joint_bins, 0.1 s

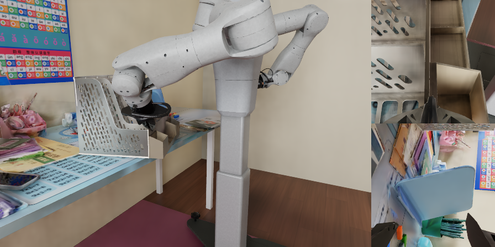R joints -17 61 -49 -122 -80 -28 -60, 105 -277 191, 77 59 -23, 18 14 97, 54. L joints 163 -46 -140 -116 -20 -6 -70, 165 323 99, 25 -63 -73, -93 -37 0, 4. Camera -359 982 306, 49 -84 -22, -86 -51 0

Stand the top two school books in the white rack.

142 125 116 144 122 132 123 167 128 128 128 128 128 128 128 0
